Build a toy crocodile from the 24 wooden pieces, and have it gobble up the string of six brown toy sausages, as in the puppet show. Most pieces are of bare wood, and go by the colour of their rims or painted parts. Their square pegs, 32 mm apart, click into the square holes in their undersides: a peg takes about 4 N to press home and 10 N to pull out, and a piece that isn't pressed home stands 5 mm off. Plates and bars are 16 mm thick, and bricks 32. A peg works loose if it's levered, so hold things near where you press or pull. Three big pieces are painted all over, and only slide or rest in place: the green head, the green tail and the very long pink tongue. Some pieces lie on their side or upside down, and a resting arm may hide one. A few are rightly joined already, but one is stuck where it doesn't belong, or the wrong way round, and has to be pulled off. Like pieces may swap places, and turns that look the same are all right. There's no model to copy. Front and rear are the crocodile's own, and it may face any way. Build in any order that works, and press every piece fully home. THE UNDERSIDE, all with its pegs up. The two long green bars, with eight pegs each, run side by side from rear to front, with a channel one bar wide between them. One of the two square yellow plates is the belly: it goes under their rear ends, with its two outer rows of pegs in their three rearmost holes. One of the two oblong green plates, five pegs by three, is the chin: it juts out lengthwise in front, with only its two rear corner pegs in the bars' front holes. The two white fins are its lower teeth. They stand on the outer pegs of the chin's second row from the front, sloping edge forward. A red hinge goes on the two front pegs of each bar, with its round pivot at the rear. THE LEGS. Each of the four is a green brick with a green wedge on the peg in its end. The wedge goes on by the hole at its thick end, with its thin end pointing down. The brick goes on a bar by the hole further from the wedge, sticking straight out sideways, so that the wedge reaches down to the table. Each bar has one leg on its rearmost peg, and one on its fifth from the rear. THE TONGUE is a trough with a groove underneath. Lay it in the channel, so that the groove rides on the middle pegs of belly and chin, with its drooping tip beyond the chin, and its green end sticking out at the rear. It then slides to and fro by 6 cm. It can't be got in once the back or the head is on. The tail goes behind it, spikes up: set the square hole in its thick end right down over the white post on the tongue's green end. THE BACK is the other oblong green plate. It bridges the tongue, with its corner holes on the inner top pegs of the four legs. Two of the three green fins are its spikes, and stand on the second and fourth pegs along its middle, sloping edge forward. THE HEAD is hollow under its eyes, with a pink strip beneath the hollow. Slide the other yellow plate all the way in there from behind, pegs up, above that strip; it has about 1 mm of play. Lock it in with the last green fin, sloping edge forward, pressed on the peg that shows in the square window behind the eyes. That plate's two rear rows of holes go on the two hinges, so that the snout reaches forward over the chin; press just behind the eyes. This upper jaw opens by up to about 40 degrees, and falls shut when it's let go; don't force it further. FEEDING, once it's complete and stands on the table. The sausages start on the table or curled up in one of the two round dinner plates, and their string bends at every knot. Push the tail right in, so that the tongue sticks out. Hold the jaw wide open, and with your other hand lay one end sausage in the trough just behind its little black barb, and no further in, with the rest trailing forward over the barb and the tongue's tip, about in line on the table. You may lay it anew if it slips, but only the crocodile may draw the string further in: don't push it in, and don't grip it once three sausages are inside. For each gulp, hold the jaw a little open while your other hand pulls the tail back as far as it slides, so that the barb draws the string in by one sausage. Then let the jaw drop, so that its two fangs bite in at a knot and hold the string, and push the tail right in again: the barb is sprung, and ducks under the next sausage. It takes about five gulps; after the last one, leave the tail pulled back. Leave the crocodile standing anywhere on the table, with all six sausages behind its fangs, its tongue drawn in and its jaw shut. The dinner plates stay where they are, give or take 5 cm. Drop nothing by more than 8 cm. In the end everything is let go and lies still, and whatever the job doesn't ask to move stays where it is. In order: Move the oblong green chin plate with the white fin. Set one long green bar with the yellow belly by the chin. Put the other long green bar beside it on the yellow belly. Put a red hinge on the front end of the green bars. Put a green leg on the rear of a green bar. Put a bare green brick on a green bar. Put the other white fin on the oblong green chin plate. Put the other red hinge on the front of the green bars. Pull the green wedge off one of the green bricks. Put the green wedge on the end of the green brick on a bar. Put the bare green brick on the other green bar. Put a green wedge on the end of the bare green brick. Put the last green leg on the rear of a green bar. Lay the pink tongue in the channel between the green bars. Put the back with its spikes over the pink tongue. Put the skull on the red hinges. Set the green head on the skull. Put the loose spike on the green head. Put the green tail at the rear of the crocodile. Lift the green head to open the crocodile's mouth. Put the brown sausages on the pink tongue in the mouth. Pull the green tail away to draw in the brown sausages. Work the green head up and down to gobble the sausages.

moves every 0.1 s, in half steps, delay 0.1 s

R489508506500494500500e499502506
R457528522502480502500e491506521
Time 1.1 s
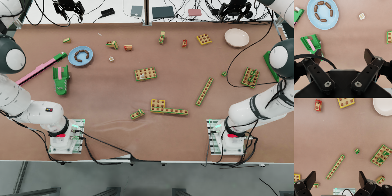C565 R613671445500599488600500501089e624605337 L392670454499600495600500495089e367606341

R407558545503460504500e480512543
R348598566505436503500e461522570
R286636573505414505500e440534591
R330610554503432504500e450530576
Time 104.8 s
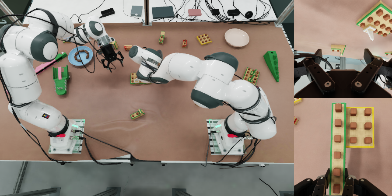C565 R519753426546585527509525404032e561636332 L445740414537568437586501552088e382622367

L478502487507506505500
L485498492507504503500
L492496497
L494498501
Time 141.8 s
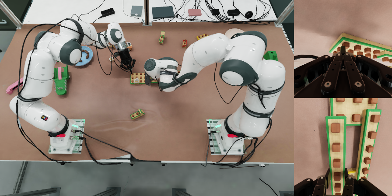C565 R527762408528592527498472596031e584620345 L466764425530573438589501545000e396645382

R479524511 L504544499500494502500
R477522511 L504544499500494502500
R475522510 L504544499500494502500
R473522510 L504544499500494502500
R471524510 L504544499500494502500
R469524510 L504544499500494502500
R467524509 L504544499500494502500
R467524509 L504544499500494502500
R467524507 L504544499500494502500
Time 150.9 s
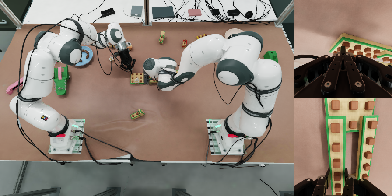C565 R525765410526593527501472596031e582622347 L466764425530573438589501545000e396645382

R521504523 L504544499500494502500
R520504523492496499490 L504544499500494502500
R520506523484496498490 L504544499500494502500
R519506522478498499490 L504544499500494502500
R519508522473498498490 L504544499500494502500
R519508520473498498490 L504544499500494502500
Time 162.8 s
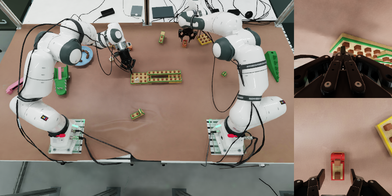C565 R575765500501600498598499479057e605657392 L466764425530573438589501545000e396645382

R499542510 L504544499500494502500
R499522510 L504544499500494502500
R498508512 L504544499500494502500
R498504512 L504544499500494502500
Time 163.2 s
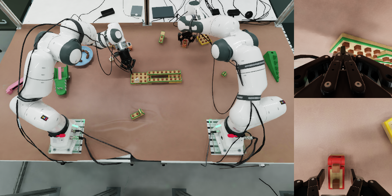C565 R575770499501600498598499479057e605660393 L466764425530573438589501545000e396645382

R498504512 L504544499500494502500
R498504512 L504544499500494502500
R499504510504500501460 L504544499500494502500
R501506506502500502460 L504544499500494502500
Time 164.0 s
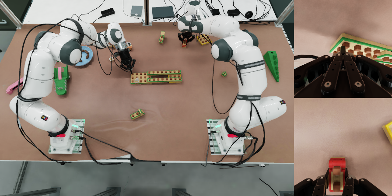C565 R574770501500600500598500479032e605660393 L466764425530573438589501545000e396645382

R502506500500500500468 L504544499500494502500
R502506500 L504544499500494502500
R502506500 L504544499500494502500
R502506500 L504544499500494502500
R502506500 L504544499500494502500
R502492500 L504544499500494502500
R502478500 L504544499500494502500
R502436500 L504544499500494502500
R502394500 L504544499500494502500
R502352498 L504544499500494502500
R503328490 L504544499500494502500
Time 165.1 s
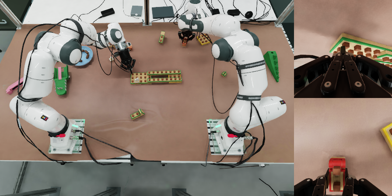C565 R574762503500600502598501479032e605657392 L466764425530573438589501545000e396645382

R504364483 L504544499500494502500
R503412481 L504544499500494502500
R503460479494500499490 L504544499500494502500
R503488479494500499490 L504544499500494502500
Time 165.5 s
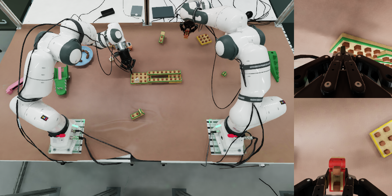C565 R574746503499600502598501479032e606651390 L466764425530573438589501545000e396645382

R503494481494500499490 L504544499500494502500
R504492483 L504544499500494502500
R502488488 L504544499500494502500
R501488492 L504544499500494502500
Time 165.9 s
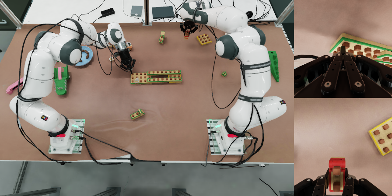C565 R575747502500600500598500479032e606650390 L466764425530573438589501545000e396645382

R499486494 L504544499500494502500
R499488496 L504544499500494502500
R500492498 L504544499500494502500
R500496498 L504544499500494502500
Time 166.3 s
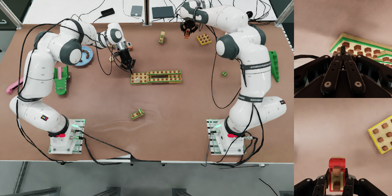C565 R575745501500600500598500479032e606650389 L466764425530573438589501545000e396645382

L504544499500494502500
R500504498 L504544499500494502500
R500504498 L504544499500494502500
L504544499500494502500
L504544499500494502500
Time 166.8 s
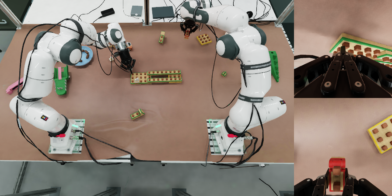C565 R575745501500600500598500479032e606649389 L466764425530573438589501545000e396645382

L504544499500494502500
L504544499500494502500
L504544499500494502500
R496500501e498500498 L504544499500494502500
R486502498502504500490e495496497 L504544499500494502500
R471502492502510502490e489492492 L504544499500494502500
R451504485504516501490e482484486 L504544499500494502500
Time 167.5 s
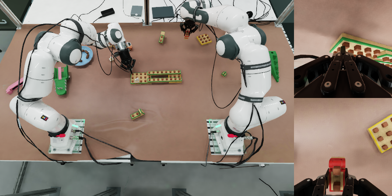C565 R573746500500600499597500477032e605649389 L466764425530573438589501545000e396645382

R434506477508520501490e473476480 L504544499500494502500
R417508467510526503490e466470473 L504544499500494502500
R403508457510530503490e461462465 L504544499500494502500
R397508446511536505490e460458459 L504544499500494502500
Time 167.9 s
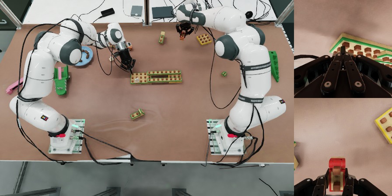C565 R562747497498600503594502465032e602646386 L466764425530573438589501545000e396645382

R394508436509540507490e459454455 L504544499500494502500
R395508428509544507490e458452449 L504544499500494502500
R396508420509548509490e460448445 L504544499500494502500
R397506412510550511490e461446439 L504544499500494502500
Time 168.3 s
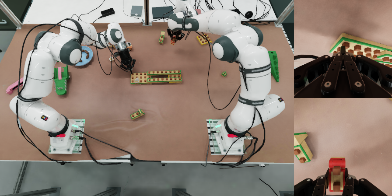C565 R544749486496600507584507446032e596641381 L466764425530573438589501545000e396645382

R401506403510552515490e462444435 L504544499500494502500
R408504396508554517490e466442432 L504544499500494502500
R416502391506556517490e470442430 L504544499500494502500
R425500385505558520490e475444427 L504544499500494502500
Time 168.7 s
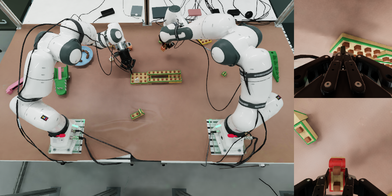C565 R526751471492599513566515427032e591635373 L466764425530573438589501545000e396645382

R431498385503558522490e480446428 L504544499500494502500
R441496385503556522490e484448428 L504544499500494502500
R450494388501556522490e488452429 L504544499500494502500
R460492392501554522490e492454432 L504544499500494502500
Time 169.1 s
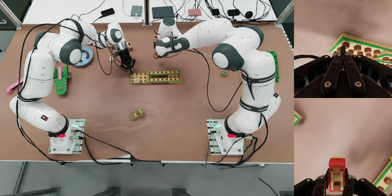C565 R514753452487598517542521412032e588628364 L466764425530573438589501545000e396645382

R467492398499550522490e497458436 L504544499500494502500
R476490404499548522490e499462439 L504544499500494502500
R484488415499544520490e502464445 L504544499500494502500
R490488427499540518490e503468449 L504544499500494502500
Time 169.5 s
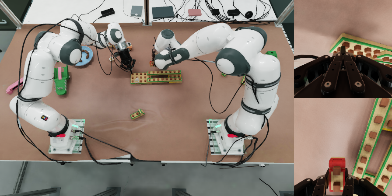C565 R507753435482596520518523404032e587623356 L466764425530573438589501545000e396645382

R493486438498536516490e504474455 L504544499500494502500
R497486454498530516490e505478463 L504544499500494502500
R500486470500524514490e504482471 L504544499500494502500
R504486485499518510490e505488479 L504544499500494502500
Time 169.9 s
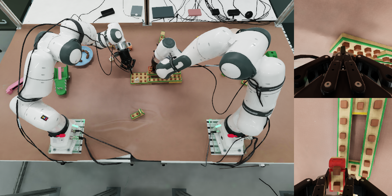C565 R505753425478595521503522403032e587620351 L466764425530573438589501545000e396645382

R506486501501514506490e502492486 L504544499500494502500
R503486510501510504490 L504544499500494502500
R502486516503508504490 L504544499500494502500
R500488516503506504490 L504544499500494502500
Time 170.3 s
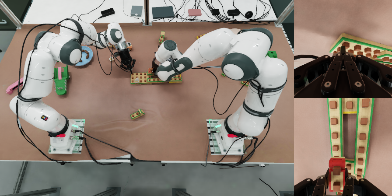C565 R506753423478595521500522402032e588619349 L466764425530573438589501545000e396645382

R500488514503506504490 L504544499500494502500
R500488514503506504490 L504544499500494502500
R499490510 L504544499500494502500
R499492506 L504544499500494502500
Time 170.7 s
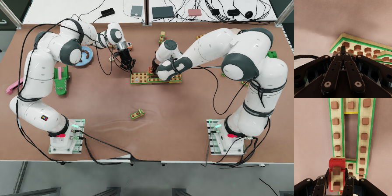C565 R506752424477595522497522403032e588619349 L466764425530573438589501545000e396645382

R498496502 L504544499500494502500
L504544499500494502500
L504544499500494502500
L504544499500494502500
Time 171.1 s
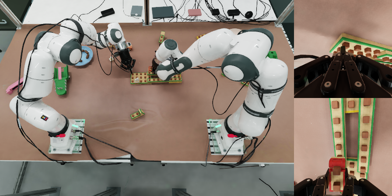C565 R506752425477595523496522403032e587619348 L466764425530573438589501545000e396645382

L504544499500494502500
R502510500 L504544499500494502500
R502516500 L504544499500494502500
R502522502 L504544499500494502500
R500524502 L504544499500494502500
R499528504 L504544499500494502500
R495530505 L504544499500494502500
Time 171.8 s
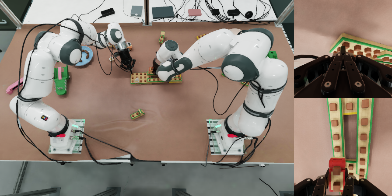C565 R507753424477595523495522403032e587619348 L466764425530573438589501545000e396645382

R493532507 L504544499500494502500
R491528507 L504544499500494502500
R491524507 L504544499500494502500
R491520507 L504544499500494502500
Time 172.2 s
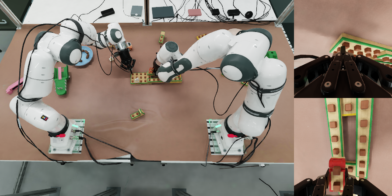C565 R507755424477595523495523403032e587620349 L466764425530573438589501545000e396645382

R489516508 L504544499500494502500
R489514508 L504544499500494502500
R489510508 L504544499500494502500
R491506509 L504544499500494502500
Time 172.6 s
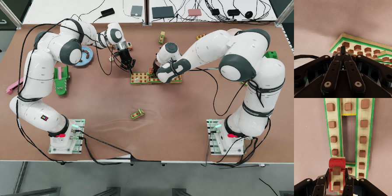C565 R507757424477595523497523403032e586621350 L466764425530573438589501545000e396645382

R495502507 L504544499500494502500
R499498504 L504544499500494502500
L504544499500494502500
R502496498 L504544499500494502500
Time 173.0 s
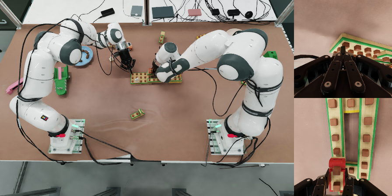C565 R506757425477594523496523403032e585622351 L466764425530573438589501545000e396645382

R501498496 L504544499500494502500
R503498495 L504544499500494502500
R503498495 L504544499500494502500
R504498497 L504544499500494502500
R504498497 L504544499500494502500
R504498497 L504544499500494502500
R504498497 L504544499500494502500
R504498497 L504544499500494502500
R504498497 L504544499500494502500
R504498497 L504544499500494502500
R504498497 L504544499500494502500
R504498497 L504544499500494502500
R504498497 L504544499500494502500
R504498497 L504544499500494502500
R504498497 L504544499500494502500
R504498497 L504544499500494502500
R502502498 L504544499500494502500
R502508498 L504544499500494502500
R502514498 L504544499500494502500
R502520498 L504544499500494502500
R498516500 L504544499500494502500
R496514503 L504544499500494502500
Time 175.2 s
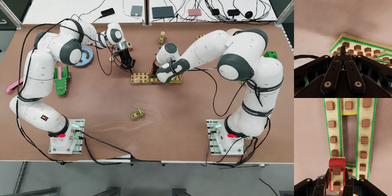C565 R507758424477595522497522403032e585622351 L466764425530573438589501545000e396645382

R493514507 L504544499500494502500
R489514510 L504544499500494502500
R486514514 L504544499500494502500
R484514516 L504544499500494502500
R480514519 L504544499500494502500
R477514523 L504544499500494502500
R475514524 L504544499500494502500
R473516526 L504544499500494502500
R475518522 L504544499500494502500
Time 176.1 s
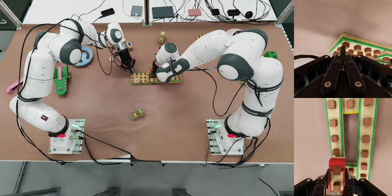C565 R506757425477595523496523403032e585622351 L466764425530573438589501545000e396645382

R478520519 L504544499500494502500
R480520517487496494490 L504544499500494502500
R482520517474494488490 L504544499500494502500
R481518521463492483490 L504544499500494502500
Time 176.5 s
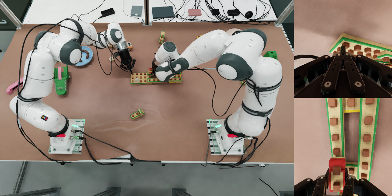C565 R506758424480596517498517402032e585623353 L466764425530573438589501545000e396645382

R478514527459492484490 L504544499500494502500
R475520526471496482490 L504544499500494502500
R475528522485498480490 L504544499500494502500
R474536516495500477490 L504544499500494502500
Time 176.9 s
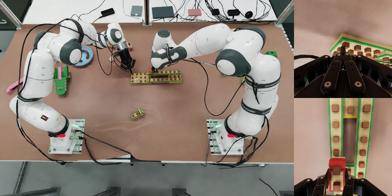C565 R506756426488599499502499400032e585625357 L466764425530573438589501545000e396645382

R479538511500500472490 L504544499500494502500
R484532518505502475490 L504544499500494502500
R487526524507502481490 L504544499500494502500
R492524527508504487490 L504544499500494502500
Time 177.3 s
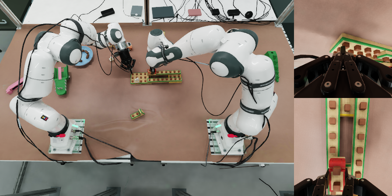C565 R504758424497600496504496400032e581628358 L466764425530573438589501545000e396645382

R498522529508504489490 L504544499500494502500
R500522528509504491490 L504544499500494502500
R500522526509504491490 L504544499500494502500
R497520521507502493490 L504544499500494502500
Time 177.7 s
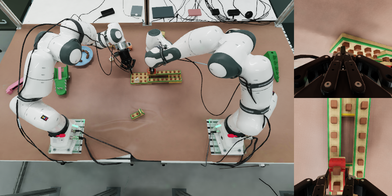C565 R504759425499600498503498400032e580629358 L466764425530573438589501545000e396645382

R498518512503502495490 L504544499500494502500
R499518510 L504544499500494502500
R499518510 L504544499500494502500
R499508506 L504544499500494502500
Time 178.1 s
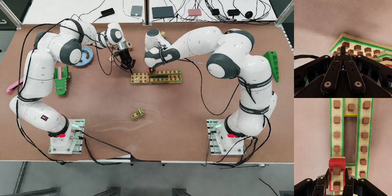C565 R503759426500600498503498400032e579630358 L466764425530573438589501545000e396645382

R501498504 L504544499500494502500
R500490502500500500490 L504544499500494502500
R502480500 L504544499500494502500
R504472497507500509490 L504544499500494502500
R507466495516502516490 L504544499500494502500
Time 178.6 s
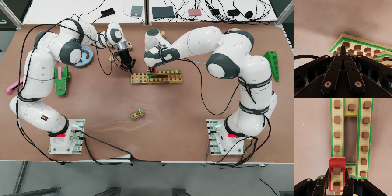C565 R503758427500600499502499400032e580629357 L466764425530573438589501545000e396645382

R513462490526502525490 L504544499500494502500
R523462480531504530490 L504544499500494502500
R531462473533504532490 L504544499500494502500
R536460469533506532490 L504544499500494502500
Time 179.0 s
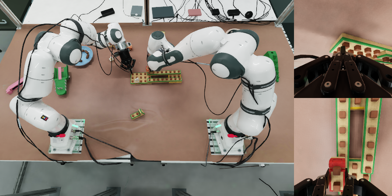C565 R501756429486598513501513401032e583626355 L466764425530573438589501545000e396645382

R534466471523504523490 L504544499500494502500
R531472473514504512490 L504544499500494502500
R522474481507502507490 L504544499500494502500
R514474488505502503490 L504544499500494502500
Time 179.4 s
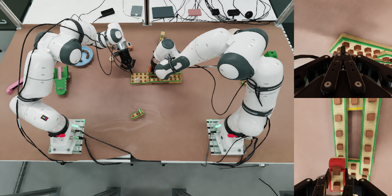C565 R504754426478595521498521402032e586621351 L466764425530573438589501545000e396645382

R511476492 L504544499500494502500
R511480492 L504544499500494502500
R511482490 L504544499500494502500
R509488491 L504544499500494502500
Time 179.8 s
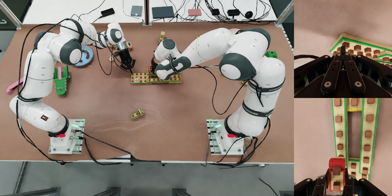C565 R505752426478595523497523403032e587620350 L466764425530573438589501545000e396645382

R507492493 L504544499500494502500
R504498497 L504544499500494502500
L504544499500494502500
R497504505 L504544499500494502500
